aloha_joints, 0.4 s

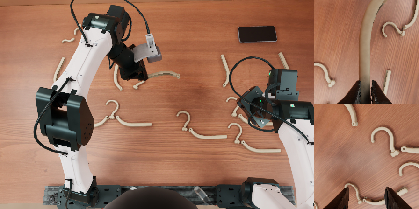R joints -4 69 49 -48 -13 46, 268 -232 149, 38 20 -90, -66 -62 -42, 39. L joints -15 119 107 -80 30 60, 362 73 165, -16 -49 -86, -93 -21 30, 11. Camera 13 11 930, 31 3 -95, 0 -100 -3
[-0.259, 2.081, 1.866, -1.395, 0.527, 1.043, 0.12, -0.074, 1.197, 0.852, -0.836, -0.235, 0.812, 0.41]

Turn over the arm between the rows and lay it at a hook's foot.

[-0.237, 1.966, 1.808, -1.359, 0.617, 0.637, 0.00, -0.007, 1.097, 0.785, -0.708, -0.338, 0.574, 0.42]
